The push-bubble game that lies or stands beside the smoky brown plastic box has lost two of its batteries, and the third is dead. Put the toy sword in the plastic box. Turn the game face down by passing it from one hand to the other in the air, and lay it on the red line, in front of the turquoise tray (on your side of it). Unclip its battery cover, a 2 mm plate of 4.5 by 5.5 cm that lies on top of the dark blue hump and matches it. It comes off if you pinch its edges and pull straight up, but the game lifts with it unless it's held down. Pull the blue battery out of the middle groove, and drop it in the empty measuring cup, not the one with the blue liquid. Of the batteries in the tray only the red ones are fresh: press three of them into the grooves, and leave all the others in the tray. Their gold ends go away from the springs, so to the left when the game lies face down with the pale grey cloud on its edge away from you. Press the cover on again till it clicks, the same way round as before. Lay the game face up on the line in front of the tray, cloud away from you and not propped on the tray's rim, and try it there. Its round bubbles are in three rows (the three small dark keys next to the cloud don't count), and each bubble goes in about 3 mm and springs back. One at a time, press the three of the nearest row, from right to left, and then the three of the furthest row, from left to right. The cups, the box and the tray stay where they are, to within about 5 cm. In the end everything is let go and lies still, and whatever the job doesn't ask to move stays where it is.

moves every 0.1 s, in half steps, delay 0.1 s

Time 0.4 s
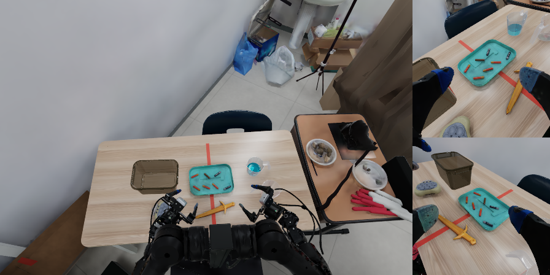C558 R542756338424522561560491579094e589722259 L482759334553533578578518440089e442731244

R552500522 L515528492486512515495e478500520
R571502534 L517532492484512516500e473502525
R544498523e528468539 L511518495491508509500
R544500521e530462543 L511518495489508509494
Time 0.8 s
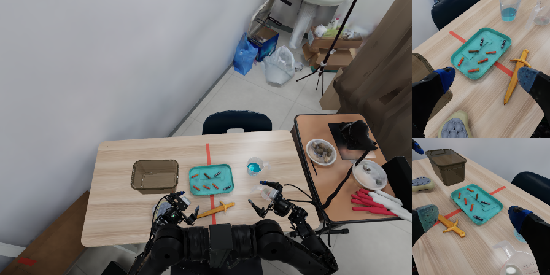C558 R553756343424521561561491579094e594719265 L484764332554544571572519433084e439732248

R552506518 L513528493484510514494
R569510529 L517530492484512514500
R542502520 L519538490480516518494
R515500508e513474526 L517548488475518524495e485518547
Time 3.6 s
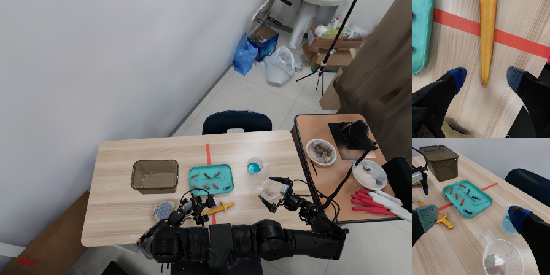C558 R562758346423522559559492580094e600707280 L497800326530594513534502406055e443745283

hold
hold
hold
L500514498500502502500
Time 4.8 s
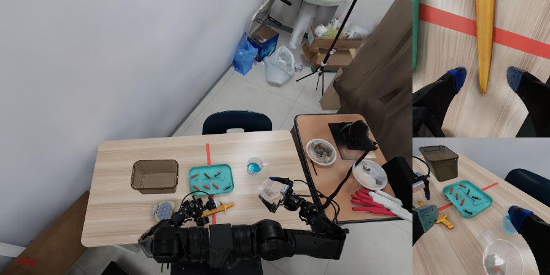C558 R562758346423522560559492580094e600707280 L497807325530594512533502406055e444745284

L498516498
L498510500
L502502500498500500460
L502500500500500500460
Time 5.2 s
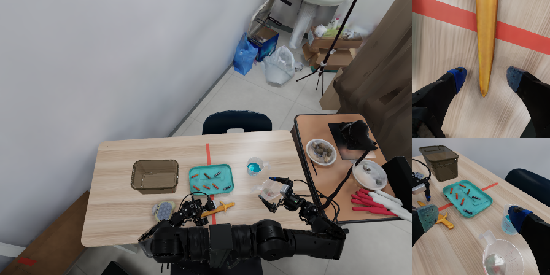C558 R562758346423522560559492580094e600707280 L496810325529595512533502406041e444745285

L502500500500500500460
L502500498500500500473
L502500498500500500473
L502500498498500500473
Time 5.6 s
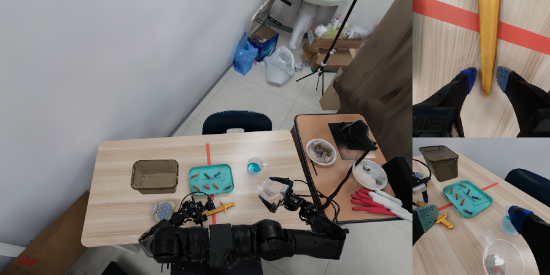C558 R562758346423522560559492580094e600707280 L496810325529595512533502406027e444745285

hold
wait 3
L498452502504498498490
L495406506508496497490
L488386519519498492490
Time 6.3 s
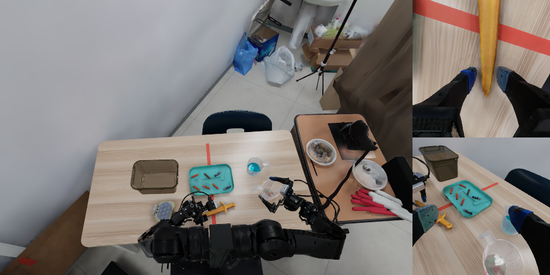C558 R562758346423522560559492580094e600707280 L496802325530595513534503406027e441743284

L480392522525502491490
L454408533533506495490
L439418546539510496490
L424426554538512502490
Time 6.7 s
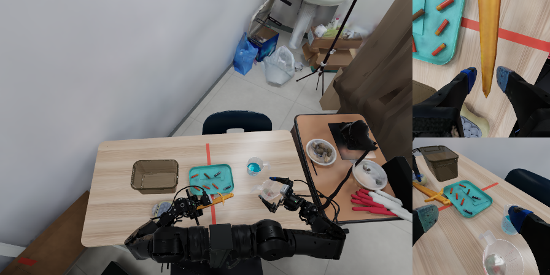C558 R562758346423522560559492580094e600707280 L488783331535588532532521408027e431735281

L420428558535514508490
L418432558527516513490
L416434556518516520490
L416436558516516522490
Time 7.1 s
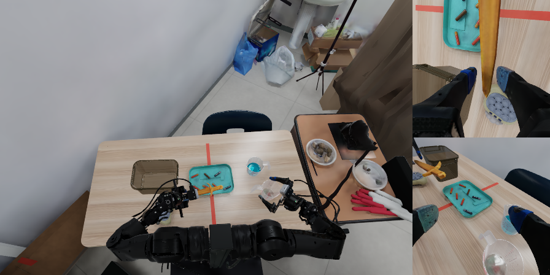C558 R562758346423522560559492580094e600707280 L472771341533584543518539410027e421723280

L413438559516518520490e474440513
L420454552512516519490e478438516
L425470546512512519490
L436480538508512517490
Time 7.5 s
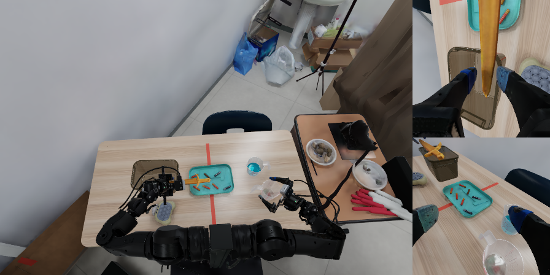C558 R562758346423522560559492580094e600707280 L457761352528583548502550413027e417712283

L436488538508512517490
L429492541510514519490
L434498537508514517490
L432500539508512515490
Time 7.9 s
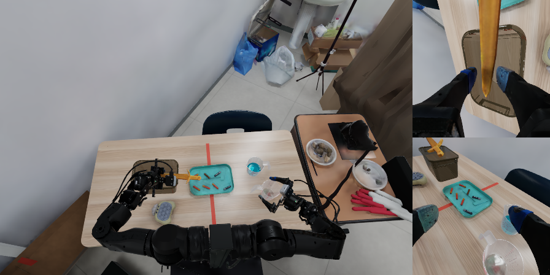C558 R562758346423522560559492580094e600707280 L445760360523583551486555418027e416705287

L432502539508512515490
L433502541507512515490
L461500526505506509490
L468502521499506510490
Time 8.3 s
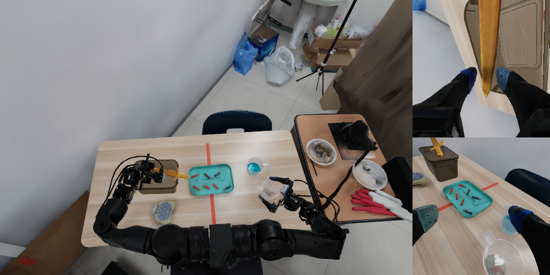C558 R562758346423522560559492580094e600707280 L432760367519582554475557422027e417705291

L466506521492514515490
L453504529492514519490
L453504529492514519490
L455526527492516519490e521522544
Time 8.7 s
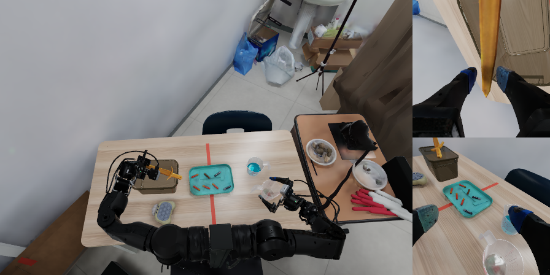C558 R562758346423522560559492580094e600707280 L425761371514587547460548422027e419706297

L457546528490516519490e529532549
L474542513491508509490
L486550503491502507490
L496564498489504507490
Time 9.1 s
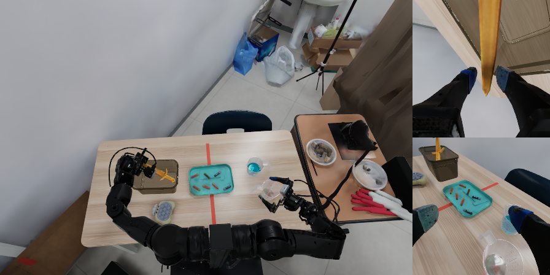C558 R562758346423522560559492580094e600707280 L419768376510590543450541424027e424710305

L497580492485504508490
L499556494489502505490e524536519
L495546493494502503490e525536513
L502542500496500500490
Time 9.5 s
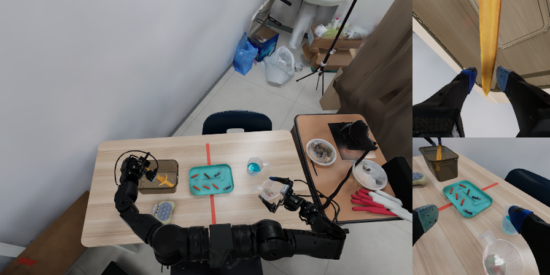C558 R562758346423522560559492580094e600707280 L419780375506593536445533423027e429715310

L500544496494500501490
L502536496494500501490
L497530494
L498526496
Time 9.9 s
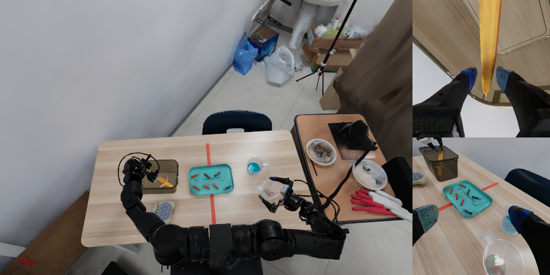C558 R562758346423522560559492580094e600707280 L419787376506594534445531422027e433718313

L498522496
L498520496
L499518494
L499518494
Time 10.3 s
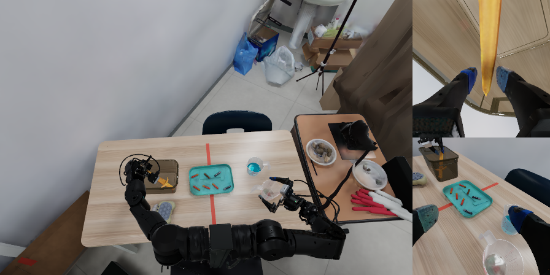C558 R562758346423522560559492580094e600707280 L419790376505594533446531422027e436720315

L500518496
L500512496498502502515
L498506496498502502515
L498502496498502500512
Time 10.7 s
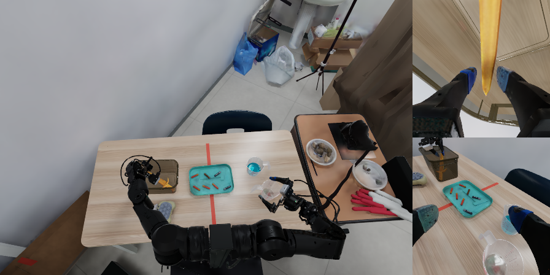C558 R562758346423522560559492580094e600707280 L419792375505594533445530422039e439721317

L498502496
hold
hold
hold
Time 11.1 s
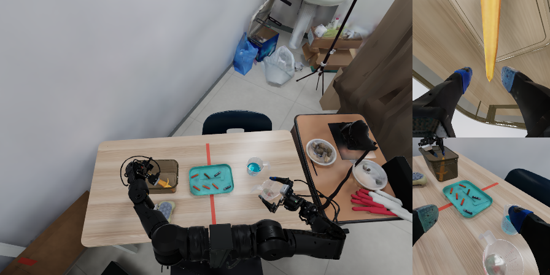C558 R562758346423522560559492580094e600707280 L419793375506595532445530422040e437720314

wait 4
L500466502508484501500
L500434502514468501500
L504426500518468502500
L512434499520470500500
L514450501518478500500
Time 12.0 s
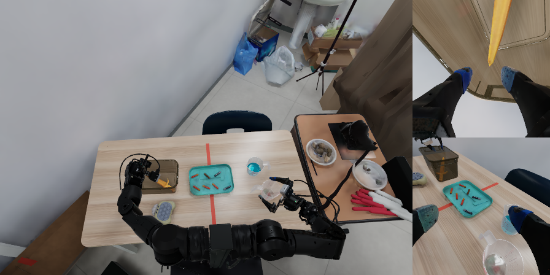C558 R562758346423522560559492580094e600707280 L419781375496591542462537415040e428718306

L508460499514480501500
L501468492512482505500
L503476488512482501500
L507482487512482499500
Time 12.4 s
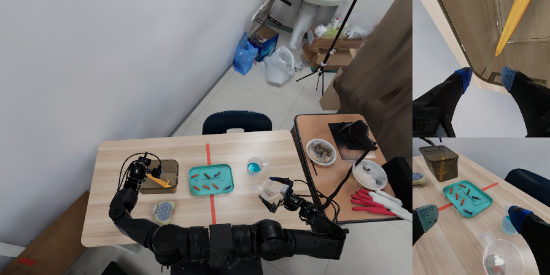C558 R562758346423522560559492580094e600707280 L420775375488586550475546415040e423714300

L507482487512482499500
L512482479513474493500
L517486470511466489500
L522492462508466485500
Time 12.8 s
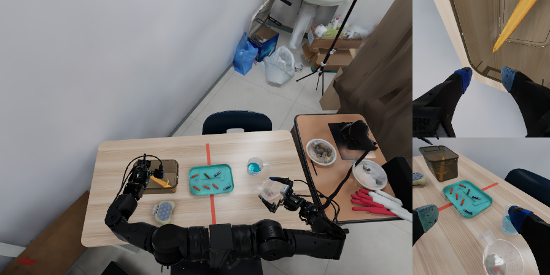C558 R562758346423522560559492580094e600707280 L422773370481583553494553415040e421714295

L528496463506470483500
L522498460504468482500
L520500458504466482500e490484483
L518498460504466484500e490482485
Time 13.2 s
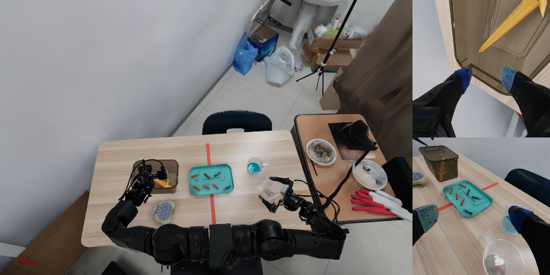C558 R562758346423522560559492580094e600707280 L427773363479583551522555420040e419714290

L518500458501468486500
L520498458502468484500
L521502454500468484500
L518498458504466484500
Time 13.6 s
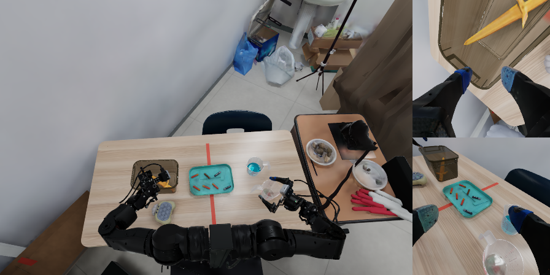C558 R562758346423522560559492580094e600707280 L431773354476585546546552428040e418712287

L520500458504466482500
L520500458502468482500
L520500458502468484500
L518498458502466484500
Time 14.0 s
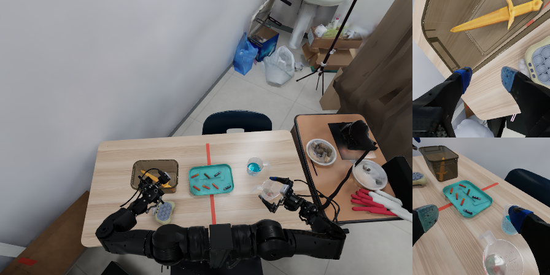C558 R562758346423522560559492580094e600707280 L435773347476587543568547444040e417710284

L520498458502466484500
L518502458502466484500
L521508456502468482500
L520512458502468482500
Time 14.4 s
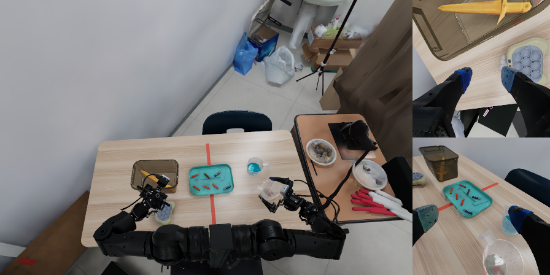C558 R562758346423522560559492580094e600707280 L439774339476589538585538464040e416709282

L520516460502468484500
L520524462498468482516
L518532460492468479516
L511530469488474481522
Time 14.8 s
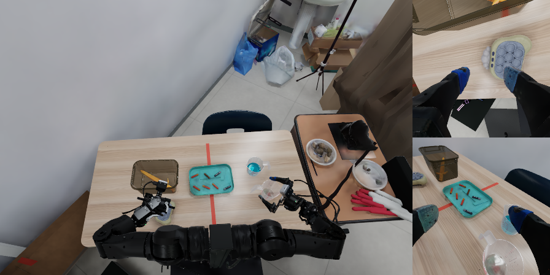C558 R562758346423522560559492580094e600707280 L443778332480593531596525485054e416709280

L504526480488480485514
L503522488487484487508e504520496
L506524485487484487500e505522494
L508524483487484487513
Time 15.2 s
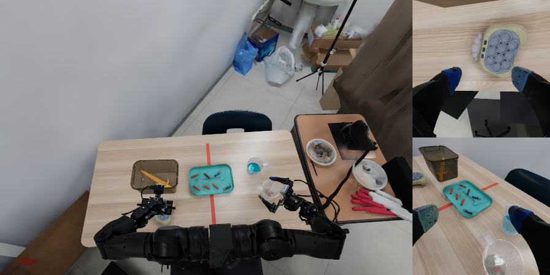C558 R562758346423522560559492580094e600707280 L443783329486597520599515496068e417711280

L508524483485484488513
L508524485485484488507
L508524485485482486500
L506522485489484489513
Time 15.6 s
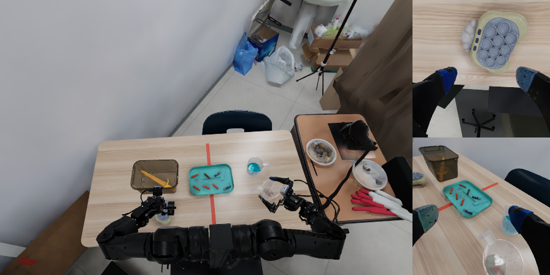C558 R562758346423522560559492580094e600707280 L445788325493599509600507506080e418715280

L505518486493488493513
L505514488494490495508e509522491
L505512492494490495500e509524489
L505512492494490495500
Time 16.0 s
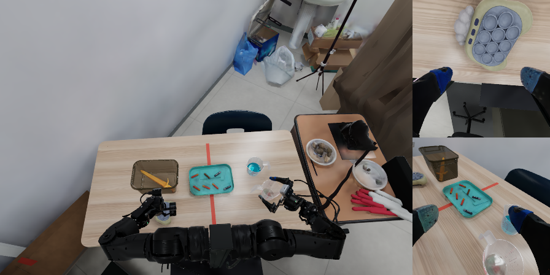C558 R562758346423522560559492580094e600707280 L446791323496600504599503513092e419717279

L503512492494490495500
L503512490494490495500
L503508494496494498500
Le507514491
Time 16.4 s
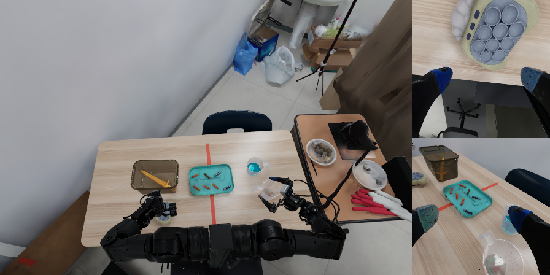C558 R562758346423522560559492580094e600707280 L446793322498600501598502518092e420720278

Le505512490
hold
hold
hold
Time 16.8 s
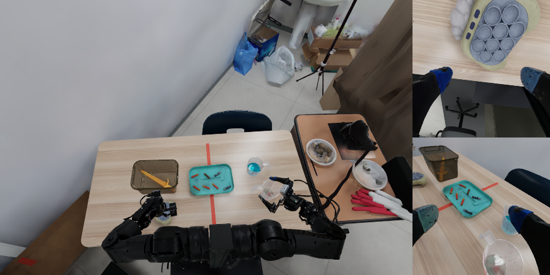C558 R562758346423522560559492580094e600707280 L446793322498600500598502519092e421722278

L500516502
L502534502502502500500
L502540502
L502536496
L500530496
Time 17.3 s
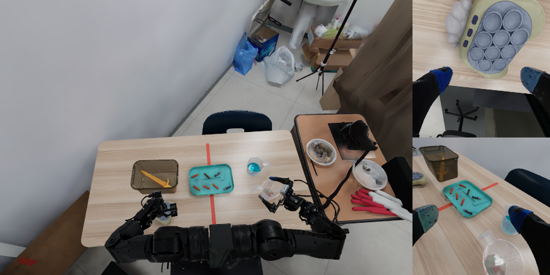C558 R562758346423522560559492580094e600707280 L446799323498600502598501519092e422725278

L502518496e513520491
L502514496e513518491
L502514498
L498516500
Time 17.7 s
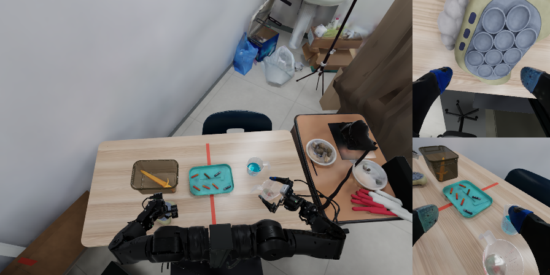C558 R562758346423522560559492580094e600707280 L447803322498600501598502518092e424728277

L500516500
L502516500
L500514500
L500508500500502500460
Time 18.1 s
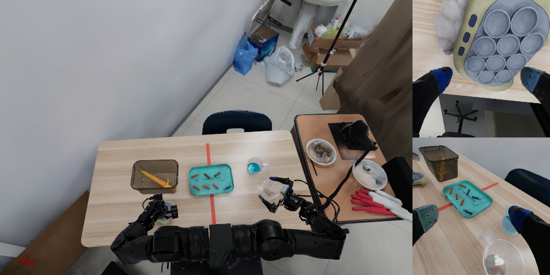C558 R562758346423522560559492580094e600707280 L446806322498600501598501519092e425730277

L500504500500502500460
L500502500500502500460
L502502498500500500460
L502502498500500500460
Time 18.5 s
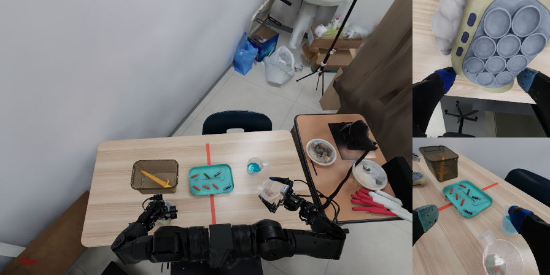C558 R562758346423522560559492580094e600707280 L446806322498600501598501518081e425729277

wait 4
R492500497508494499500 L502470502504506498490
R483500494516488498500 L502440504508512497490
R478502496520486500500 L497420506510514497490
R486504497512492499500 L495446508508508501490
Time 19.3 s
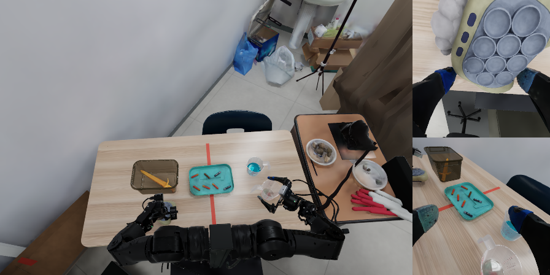C558 R559757345418518555553484583094e600710280 L447798322500600505599499512081e422725276

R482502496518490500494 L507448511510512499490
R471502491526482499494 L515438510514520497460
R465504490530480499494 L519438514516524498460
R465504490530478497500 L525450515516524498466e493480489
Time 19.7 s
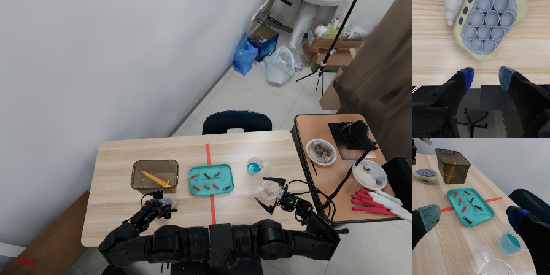C558 R554758344413510548543469585088e598715280 L448787324501599514600499501015e419719274

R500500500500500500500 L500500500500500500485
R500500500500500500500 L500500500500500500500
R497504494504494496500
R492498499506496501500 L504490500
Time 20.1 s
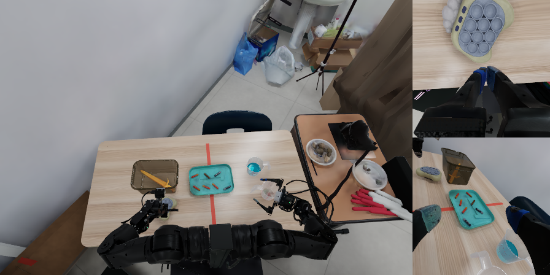C558 R552757343411509544538464585086e597717280 L450786325503599516600497497000e419718273

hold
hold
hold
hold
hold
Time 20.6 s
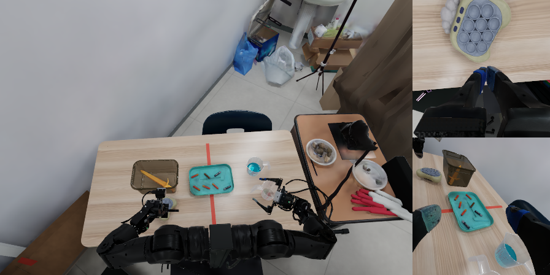C558 R552757344411509544538463585086e597718281 L450786324503599516600498497000e419717273

hold
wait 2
L494508501500502502523
L489516505498502502523
L483522504498502502540
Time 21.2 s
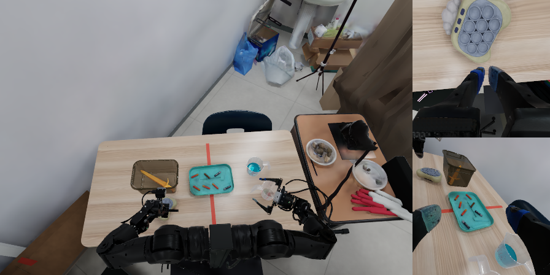C558 R552757343411509544538463585086e597718281 L449786325502599516600499496020e419718273

L485524505498502502526
L486522503498502504537
L490518503498502502525
L490514503498500502514
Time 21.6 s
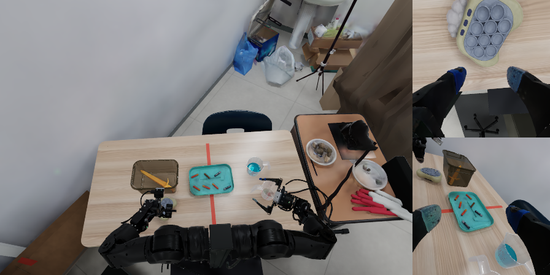C558 R552757343411509544538463585086e597718281 L447790325501599515600500494067e420720274

L490514503500500502526
L492514503500502502524
L492516501498502502514
L494512501
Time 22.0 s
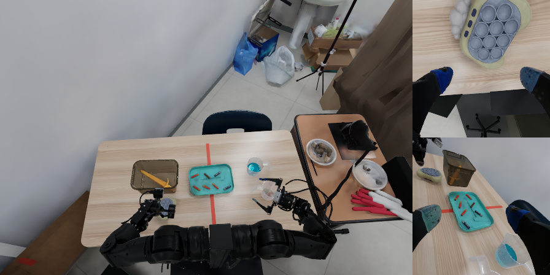C558 R552757343411509544538463585086e597718281 L445793326500599515600501493092e420721274

L496506502
hold
hold
hold
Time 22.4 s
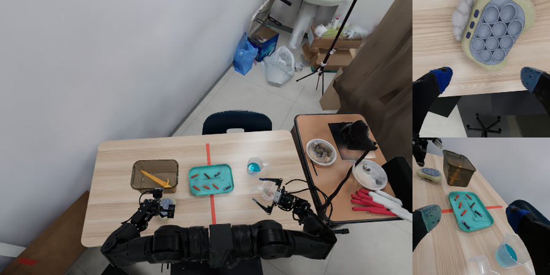C558 R552757343411509544538463585086e597718281 L444793326500599514600501493092e421722274

hold
L502518502
L501536506
L504528502
L502524502500498500500
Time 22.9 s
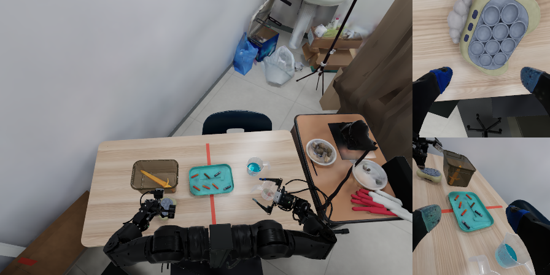C558 R552757343411509544538463585086e597718281 L445798326500599513600501493092e422725275

L499526506
L502528504
L500516502
L500512502
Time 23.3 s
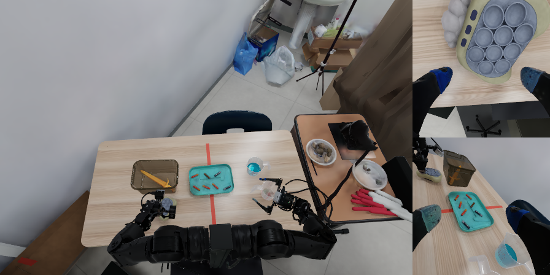C558 R552757343411509544538463585086e597718281 L445802327499599514600501494092e424728275

L500514504
L502516502
L500516502
L500516502
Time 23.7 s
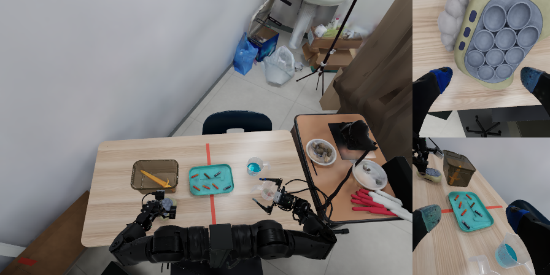C558 R552757343411509544538463585086e597718281 L445805327499599514600502494092e425729276

L500514504
L502506502500500500460
L500502502502500500460
L500500502502500500460
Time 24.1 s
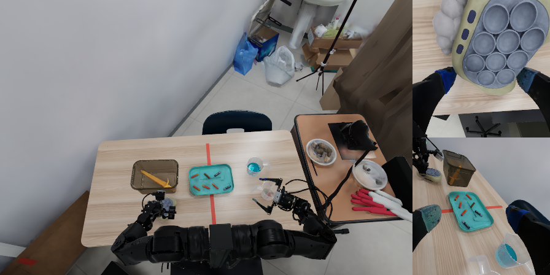C558 R552757343411509544538463585086e597718281 L445807328499599514600502494081e426730276

L500500502502500500460
L500500502500500500460
hold
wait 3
R484502496512492499484 L498482498
